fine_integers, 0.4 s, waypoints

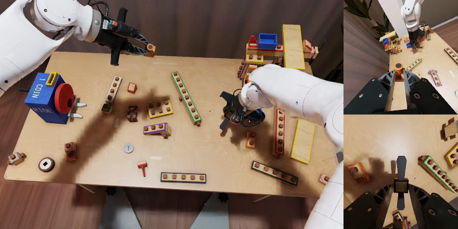R 514 -231 81, 16 17 -97, 45 86 23, 30. L 578 59 333, 24 -73 -64, -89 9 -44, 14. Camera 105 -46 829, 47 3 -88, 7 -100 0
51383,-23116,8146,7349,29178,3163,3025,57812,5867,33252,15689,-21119,11607,1414

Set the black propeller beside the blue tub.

50290,-25208,5678,4255,30496,1619,29,57840,5897,33277,15691,-21110,11606,0
